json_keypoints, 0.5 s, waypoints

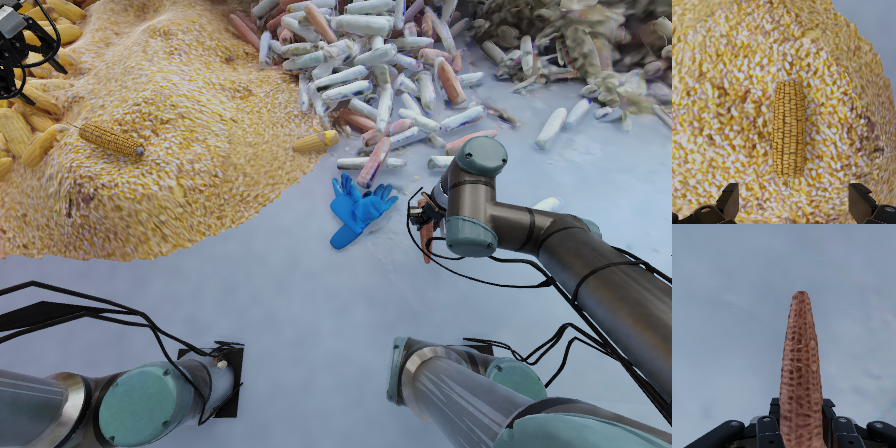R 368 -253 62, -1 -1 -100, 7 100 -1, 34. L 575 579 321, 2 7 -100, -94 34 1, 88. Camera 93 0 753, 38 -2 -93, -1 -100 1
{"right": {"points": [368.5, -252.5, 181.9, 365.7, -279.9, 62.0, 369.5, -226.4, 61.7]}, "left": {"points": [573.0, 571.3, 440.2, 524.4, 597.5, 320.9, 625.6, 560.9, 320.2]}}

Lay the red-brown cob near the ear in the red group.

{"right": {"points": [346.4, -197.1, 256.3, 344.1, -207.7, 136.4, 347.6, -187.9, 136.3]}, "left": {"points": [572.9, 571.3, 440.4, 524.8, 597.5, 321.0, 625.5, 561.0, 320.4]}}
